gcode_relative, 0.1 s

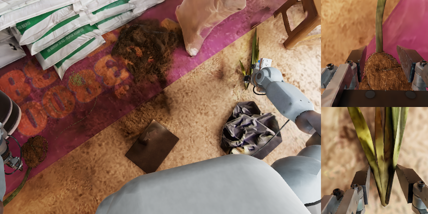R 453 -535 25, 30 -14 -94, -41 -91 0, 36. L 258 629 143, -32 18 -93, 52 85 -1, 42. Camera 110 21 1199, 25 -6 -97, -23 -97 0

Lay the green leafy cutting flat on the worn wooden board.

T1 G91 G1 X-11.5 Y5.4 Z18.7 A-0.2 B0.1 C0.7 S0.0
T2 G91 G1 X0.0 Y0.0 Z0.0 A0.0 B0.0 C0.0 S42.0
